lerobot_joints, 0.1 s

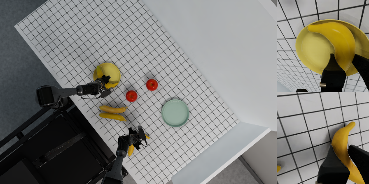R joints 36 95 -42 -29 42 72, 252 -205 25, 25 -23 -94, -25 -95 17, 42. L joints -25 96 -47 27 40 54, 296 233 30, 21 16 -96, -97 14 -19, 45. Camera 403 -13 1368, 2 3 -100, 79 -62 0
{"right_j1.pos": 36.0, "right_j2.pos": 95.3, "right_j3.pos": -41.8, "right_j4.pos": -29.1, "right_j5.pos": 42.0, "right_j6.pos": 71.6, "right_grip.pos": 42, "left_j1.pos": -24.6, "left_j2.pos": 96.1, "left_j3.pos": -47.1, "left_j4.pos": 27.2, "left_j5.pos": 39.6, "left_j6.pos": 53.6, "left_grip.pos": 45}

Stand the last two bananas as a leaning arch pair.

{"right_j1.pos": 35.6, "right_j2.pos": 95.2, "right_j3.pos": -40.8, "right_j4.pos": -29.8, "right_j5.pos": 41.1, "right_j6.pos": 71.5, "right_grip.pos": 39, "left_j1.pos": -24.5, "left_j2.pos": 96.1, "left_j3.pos": -47.1, "left_j4.pos": 27.2, "left_j5.pos": 39.6, "left_j6.pos": 53.6, "left_grip.pos": 43}
